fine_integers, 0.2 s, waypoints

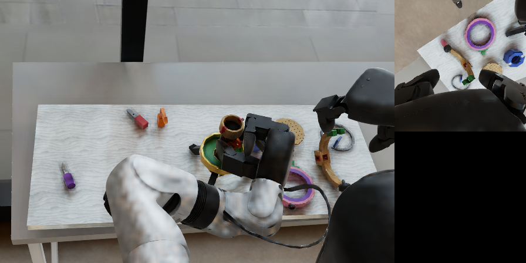R 322 -160 187, -1 -2 -100, 48 88 -2, 60, tips -24 63 126, -23 131 118, -53 60 56. L 333 30 165, 71 67 -21, 68 -73 -7, 23, tips 2 67 127, 2 98 131, 42 40 58. Camera -135 202 780, 61 -16 -78, -8 -99 14
32236,-15991,18726,7701,30447,-398,5962,-2439,6259,12597,-2318,13139,11791,-5335,5990,5645,33310,2966,16531,-19850,-7141,-15674,2302,197,6700,12705,163,9772,13053,4234,4038,5842

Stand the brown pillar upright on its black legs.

31409,-17143,18597,7778,30491,-81,6467,-2415,6374,12595,-2317,13134,11791,-5334,5990,5639,33534,2500,17397,-19896,-7223,-16037,0,196,6712,12702,163,9772,13053,4234,4038,5841
